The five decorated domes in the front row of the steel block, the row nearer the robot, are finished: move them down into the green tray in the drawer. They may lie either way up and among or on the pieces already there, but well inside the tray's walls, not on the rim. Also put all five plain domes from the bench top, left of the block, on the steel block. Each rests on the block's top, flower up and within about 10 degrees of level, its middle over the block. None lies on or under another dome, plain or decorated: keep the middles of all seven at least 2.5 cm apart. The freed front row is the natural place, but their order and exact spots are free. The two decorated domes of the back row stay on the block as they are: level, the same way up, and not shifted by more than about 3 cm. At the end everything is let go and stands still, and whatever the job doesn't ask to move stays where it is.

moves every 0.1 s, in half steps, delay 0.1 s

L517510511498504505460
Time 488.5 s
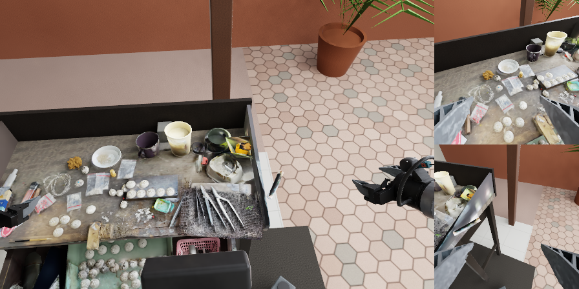C550 R588655356465558574591501542082e607621231 L386654343522557579596503471083e388632219

L537520523498508513460
L571536537491516521470
L590548547485520528489
L606552551480526531500
L608552547476526531500
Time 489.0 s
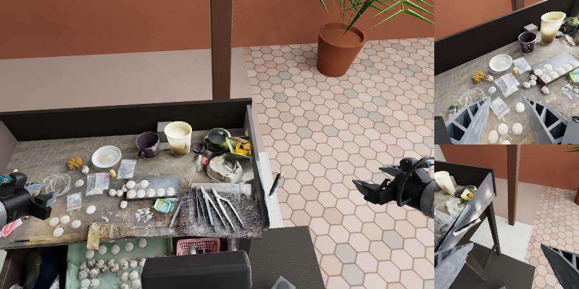C550 R588655356465558574591501542082e607621231 L400663352519567572591517461039e382626230

L609550544475528529500
L608550543472530528500
L604550538469528527500
L602548535467528527500
L602548530466528525500
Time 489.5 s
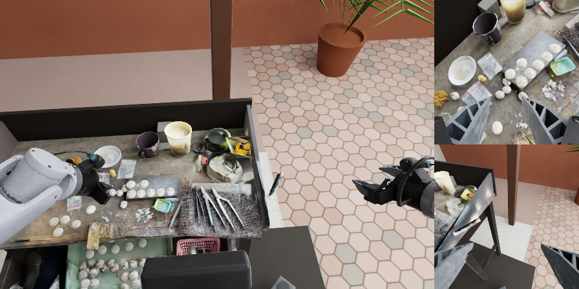C550 R588655356465558574591501542082e607621231 L426675363514586549574524437039e377606267

L602544530467526524500
L602538526465526520500
L602536523462524518500e634442640
L590528521467518515500e638448613
L572520521474516516500
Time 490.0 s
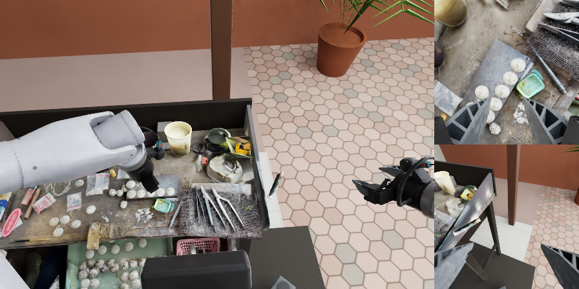C550 R588655356465558574591501542082e607621231 L453686368506599515555509417039e400592305

L553514515481510510500
L540512508483506507500
L518508504491502505500e552484518
L502504504e528484506
L493498504
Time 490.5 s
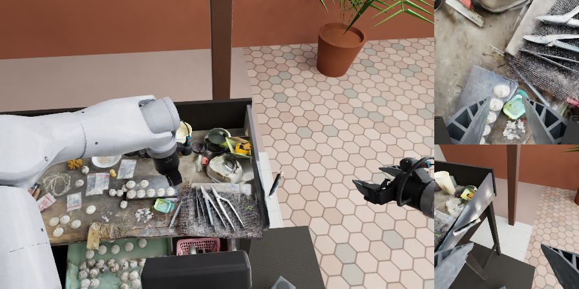C550 R588655356465558574591501542082e607621231 L464688370501600500548499413039e421588318

hold
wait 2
L497530504
L497560506
L496562497
L499546494e526504511
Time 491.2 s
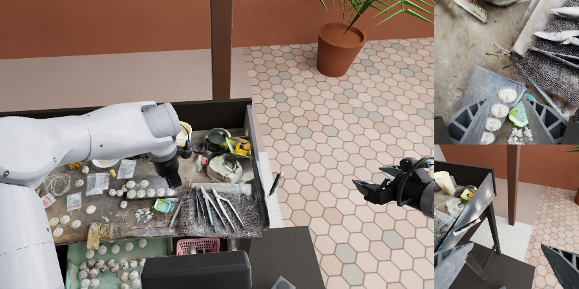C550 R588655356465558574591501542082e607621231 L463695372500600501548501412039e423590319

L501528497e532488506
L494514501
L496506502
hold
hold
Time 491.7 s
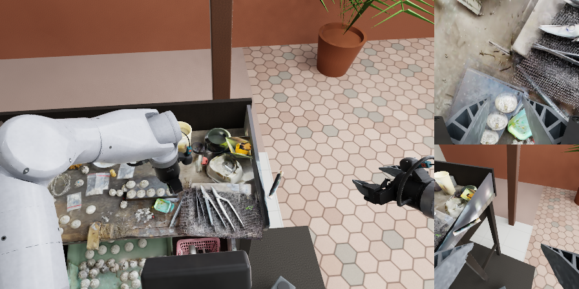C550 R588655356465558574591501542082e607621231 L463700372500600500549500413038e427590321

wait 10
L499504498
L499504498
L499504498500500500477
L499504498500500500477e513492500
L500504496497500499488e513492500
L498504496498502501490
L500504496500500500490
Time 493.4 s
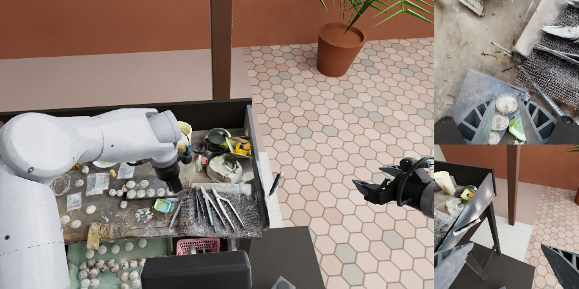C550 R588655356465558574591501542082e607621231 L463700372500600500549500413026e428589321

L500504496500500500490
L500504496
L500504496
L500480496
L500456496
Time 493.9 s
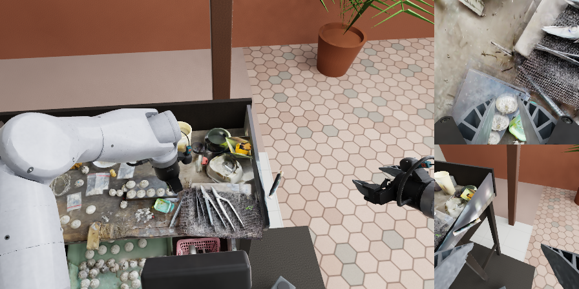C550 R588655356465558574591501542082e607621231 L463700372500600500549500413026e428589320

L499462503
L500484504e512482496
Le511490499
hold
hold
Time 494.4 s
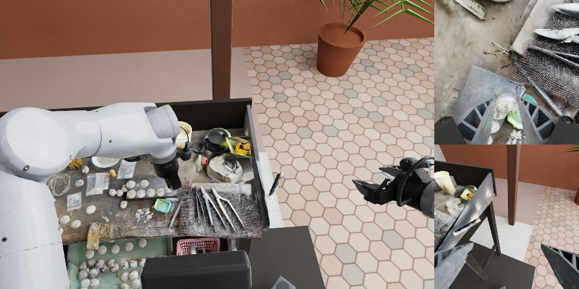C550 R588655356465558574591501542082e607621231 L463695371500600500549500413026e429585319

hold
hold
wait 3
L491492482
L480484465500498500490
L456486433503494501490
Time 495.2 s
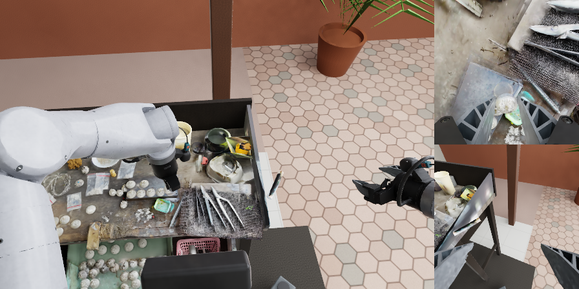C550 R588655356465558574591501542082e607621231 L462694369500600500549500413026e426583317

L437494406503494501490e439448444
L430498388500494500490e436448434
L425498388503492501490
L429498386502492499490
L432500382502492499490
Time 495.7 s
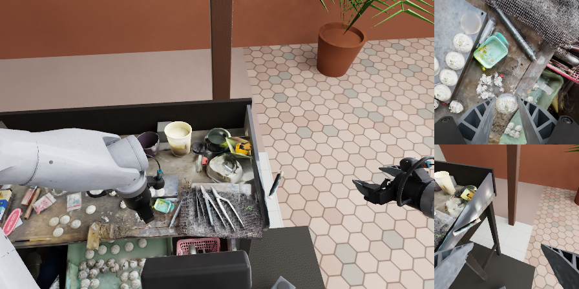C550 R588655356465558574591501542082e607621231 L446693344499600503554503416026e410573302

L430506388504492500490
L431514389506492499490e435494401
L429544408515492499490e437516414
L427570425524490499490
L435596441528490497490
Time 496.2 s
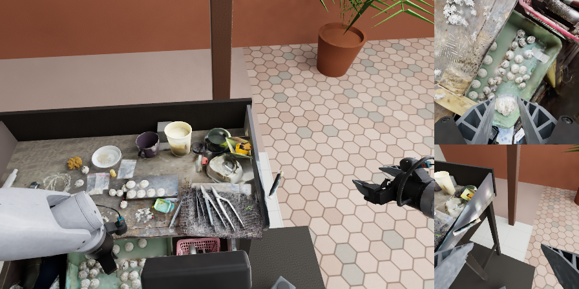C550 R588655356465558574591501542082e607621231 L425701319498598518558516420026e390577280

L443612460529492499490
L449624472527492499490
L453628484527492499490
L469612501518492500490
L482596514511494499490e481614481
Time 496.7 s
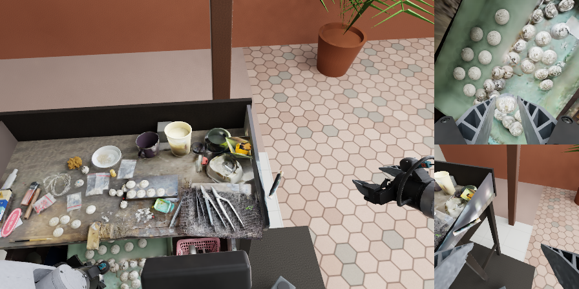C550 R588655356465558574591501542082e607621231 L414726318497590543561536429026e379599275

L491566523509498500490e503566523
L494550510505498502490
L500528504503502501514
L500514496500502500513
L499504498500500500508e511492530
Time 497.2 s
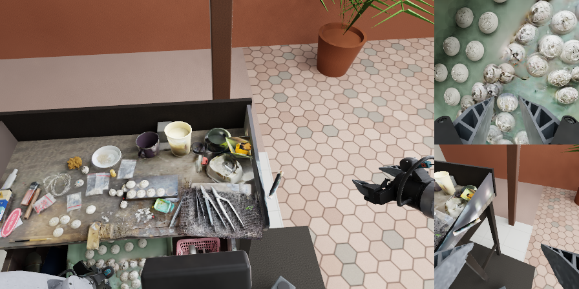C550 R588655356465558574591501542082e607621231 L412739321497587549562540433033e378613278

Le511492530
hold
L495502498
hold
hold
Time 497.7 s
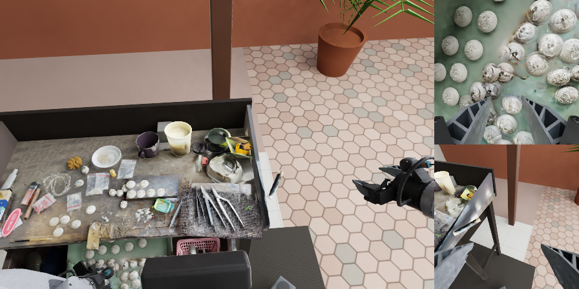C550 R588655356465558574591501542082e607621231 L412739321497587549562540433037e379613281

hold
hold
hold
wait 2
L501480488496500500500
L503458476491500500500
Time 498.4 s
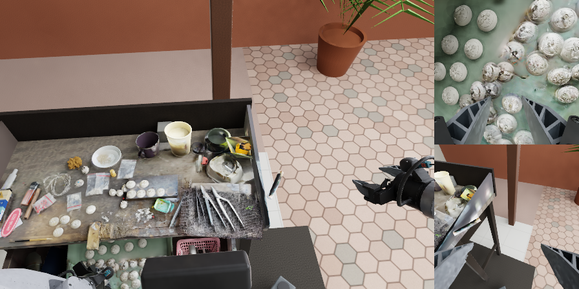C550 R588655356465558574591501542082e607621231 L412739321497587548562540432037e380610281

L506420468486500498500
L506390463480500497500
L502364483471500497500e549326504
L492350502464504501500e580308506
L482358539468506503500
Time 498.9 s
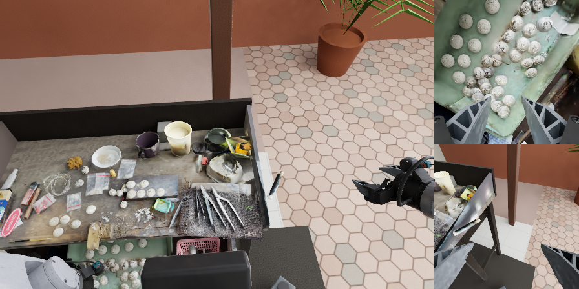C550 R588655356465558574591501542082e607621231 L413716311500596526563521425037e383587276

L482376552470506502500
L478414595481508503500
L476450623486508503500
L478484631491506500500
L480504635496506502500e514546587
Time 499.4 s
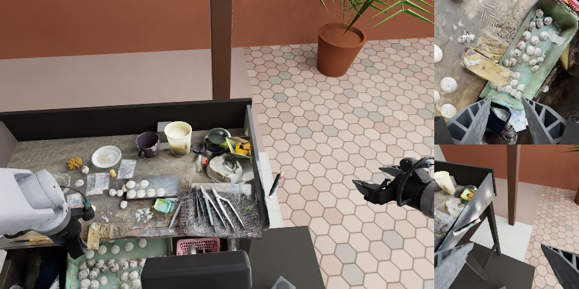C550 R588655356465558574591501542082e607621231 L409694330500600503559502420037e398567283

L483512619496506502500e515550580
L487512608
L490510580497502499500
L493508556
L497504529
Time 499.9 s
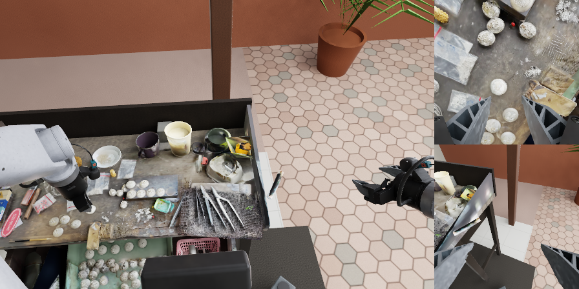C550 R588655356465558574591501542082e607621231 L405695357500600501557500418037e403577300

L500502509
hold
L504502498
L504502498
L504502498
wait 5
L500520500498502501500
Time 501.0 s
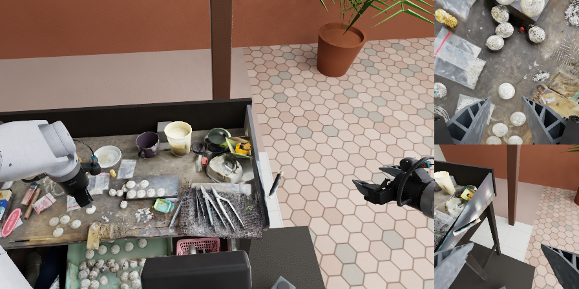C550 R588655356465558574591501542082e607621231 L404696359500600500557500418037e404579303

L500538500
L498542501
L498536501
L498524501
L498514501
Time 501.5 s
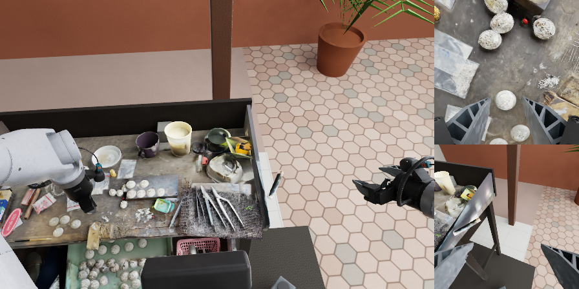C550 R588655356465558574591501542082e607621231 L404704359500600499556499417037e404583306

L499508503502500499477
L500508500500500500478
L503506494497500499488
L503506492499500498490
L503484492499500498490
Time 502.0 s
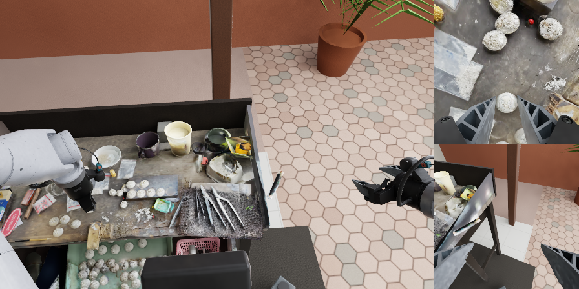C550 R588655356465558574591501542082e607621231 L404704360500600501556501417026e404584306

L503460494497500499490
L496464502
L496486505e493494490
L496498497
hold
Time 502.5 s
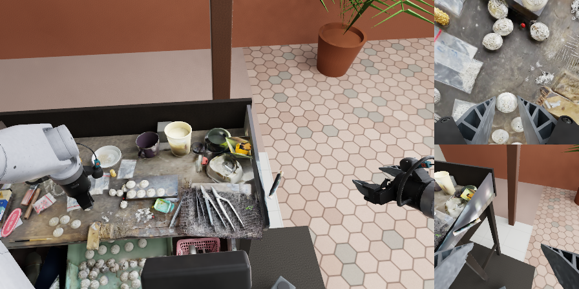C550 R588655356465558574591501542082e607621231 L404699359500600499555500417026e404581304

hold
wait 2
L509480504
L521460505
L568462518
L609474527
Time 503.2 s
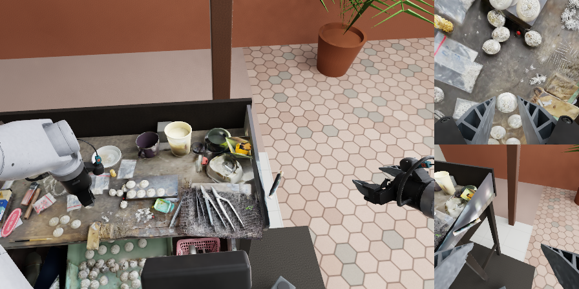C550 R588655356465558574591501542082e607621231 L408695360500600499557499418026e405579304

L633488530
L637500528e543512539
L638504527e549518542
L639502529
L628506528
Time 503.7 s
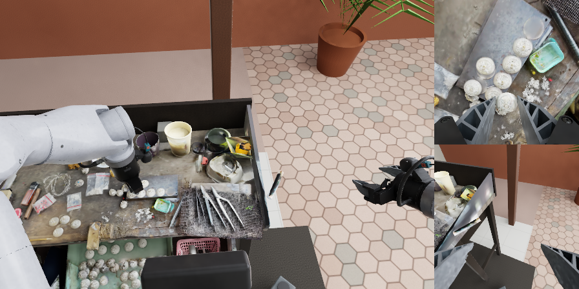C550 R588655356465558574591501542082e607621231 L441692367500600499557499418026e417580312

L615510526
L584522517
L559534514e558518524
L528538506e544512515
L504534503
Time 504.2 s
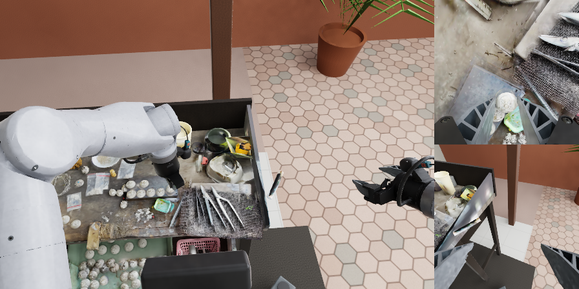C550 R588655356465558574591501542082e607621231 L464697372501600499556499417026e431584320

L494520501501500502514
L498508501501500502513
L500502500500500500508e513492500
Le513492500
hold
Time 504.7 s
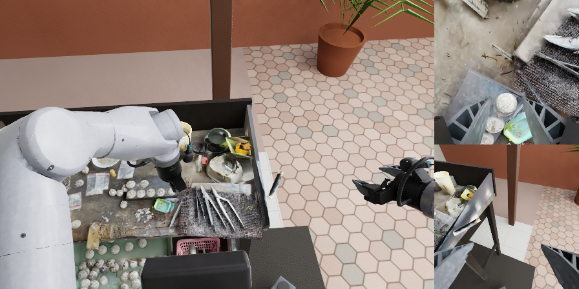C550 R588655356465558574591501542082e607621231 L464700372500600500556499417037e435585321

hold
hold
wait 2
L498482501
L496466500500502500500
L477468499503518501500
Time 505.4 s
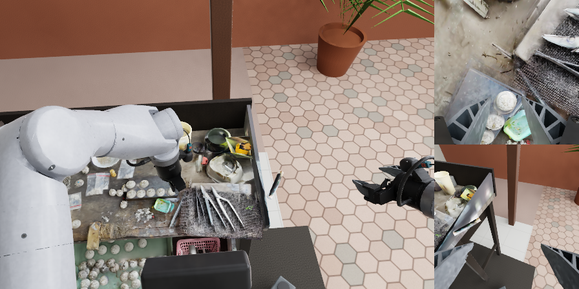C550 R588655356465558574591501542082e607621231 L464698372500600499555499417037e435584320

L460478496503532501500
L456498494500532500500
L461510495498528501500
L477524494498514501500
L491530496
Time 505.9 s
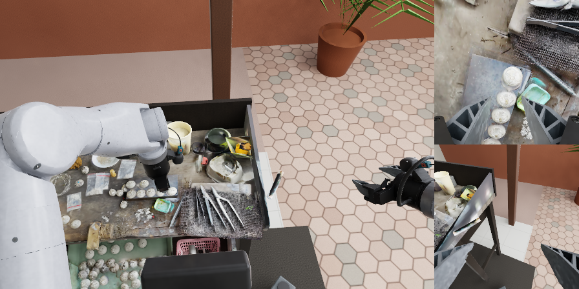C550 R588655356465558574591501542082e607621231 L456696371500600500533500406037e433581318

L496524497
L497516499
L498508501500500500478
L500504500500500500478
L500504496498500501488
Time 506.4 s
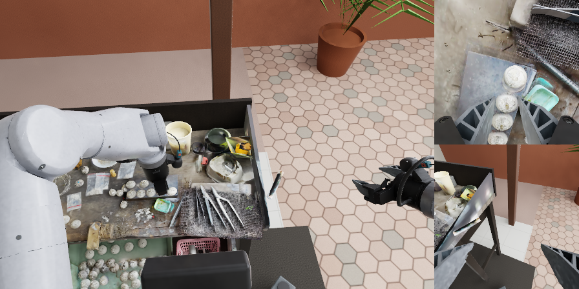C550 R588655356465558574591501542082e607621231 L455700372500600501533501405027e432583319

L500504496498500501490
L500480496498500501490
L500456496500500500490
L499464503
L499486503
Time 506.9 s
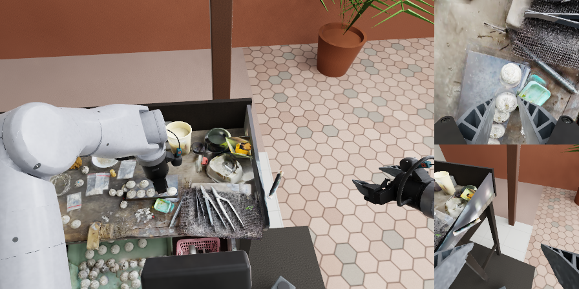C550 R588655356465558574591501542082e607621231 L455696371500600500532500405026e432580318

hold
L501496502
L501496502
hold
hold
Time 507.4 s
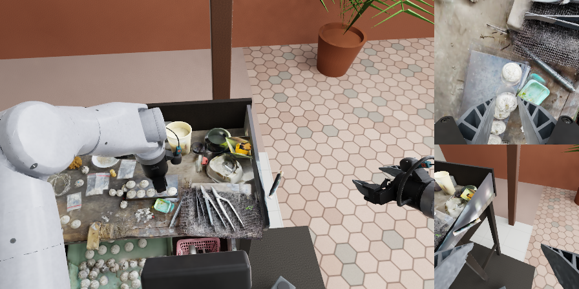C550 R588655356465558574591501542082e607621231 L455695371500600501532501405026e432579317

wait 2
L492492480500498500490
L481484460500494500490
L464486422502490499490
L450494391502486499490
L444498371500484500490
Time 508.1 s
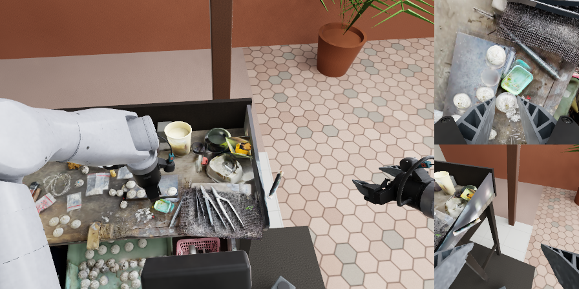C550 R588655356465558574591501542082e607621231 L450693360500600502538502407026e424573310

L443498370502484499490e405476421
L444500367502484499490e400488412
L447502369503484496490
L445528382510482497490
L443554395520482499490
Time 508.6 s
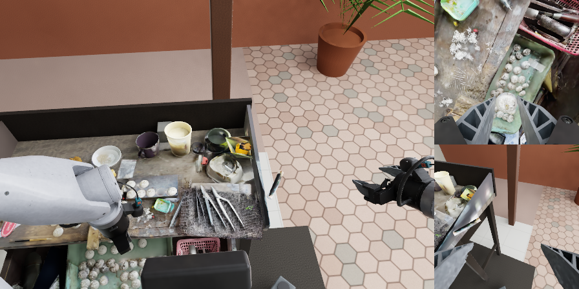C550 R588655356465558574591501542082e607621231 L435694328499600507551507414026e402570291

L447590420526484498490
L452616448532484497490e423610486
L457632461530486498490e425644499
L465638468527486495490
L474624493519490497490
